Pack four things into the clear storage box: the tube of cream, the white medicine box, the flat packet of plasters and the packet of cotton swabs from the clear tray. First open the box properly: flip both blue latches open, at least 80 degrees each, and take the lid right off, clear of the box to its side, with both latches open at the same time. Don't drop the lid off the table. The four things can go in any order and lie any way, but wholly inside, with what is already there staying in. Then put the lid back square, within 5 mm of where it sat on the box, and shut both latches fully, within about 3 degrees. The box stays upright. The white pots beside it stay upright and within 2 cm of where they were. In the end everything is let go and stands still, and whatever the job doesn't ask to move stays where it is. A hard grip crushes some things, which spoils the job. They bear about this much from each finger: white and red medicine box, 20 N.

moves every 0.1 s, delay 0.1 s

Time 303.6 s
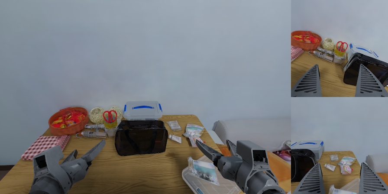C530 R569604339501536593600498500119e548564176 L438610336499540592593467515119e456562174 E500530

B522499506
B522499506
B522499507
B523499507
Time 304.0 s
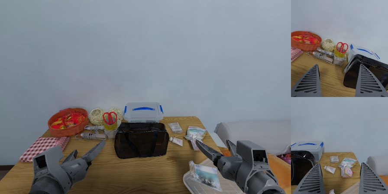C530 R566605338503536593600498497119e541565176 L435611338502540592593467513119e449563177 E500530

B523498507
B523498506
B522498506
B522499506
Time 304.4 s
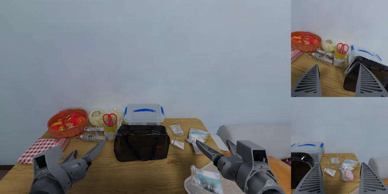C530 R571603340502536593600498499119e548563178 L439609338500540592593467514119e456561176 E500530

B522499507
B517499505
B512500503
B508500501
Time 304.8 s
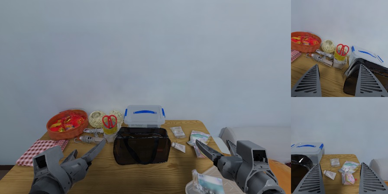C530 R574604337502536593600498498119e549564174 L442610336501540592593467514119e457562174 E498532

hold
E425599
E425599
E470555
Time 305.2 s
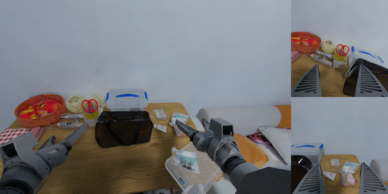C537 R559603344490536593599498512119e557562180 L429609326489540591591467526119e466561168 E491539

E499512
hold
hold
R494497508500495496500 L502496509498505505500
R488495516499490491500 L503493518497511511500
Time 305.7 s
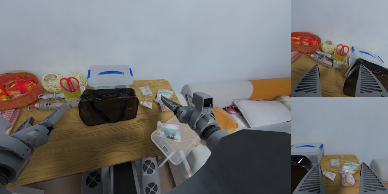C546 R547597345480537590597496524119e564560184 L420603314481541589589470533119e467557160 E485549

R483490521500488489500 L505488525497514513500e443533507
R483488522500488490500 L507487526497514513500e438534513
R483489522500488490500 L508487527497515514500
R482488523501487490500 L506487526497514513500
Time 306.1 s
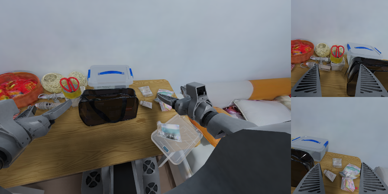C546 R541595353471543585590483539119e574576201 L421599323490544589598489517119e448569166 E485549

R482488523501487489500 L506486526497514513500
R483489522500488489500 L506486526497514514500
R484490522500488489500 L506487526497515514500
R485489523500488489500 L505487526497515514500
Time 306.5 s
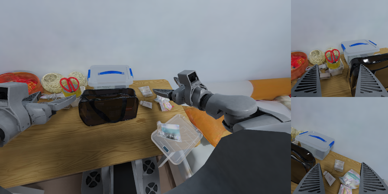C546 R535592360464548580580472553119e586587225 L422596331497547588600505500119e429577178 E485549

R486491523500488489500 L504488525496514513500
R486491523501488489500e531487568 L503489525496514514500e438486545
R485494521500487489500 L502489525497513514500e440475540
R487494522500488489500 L499491523497513515500
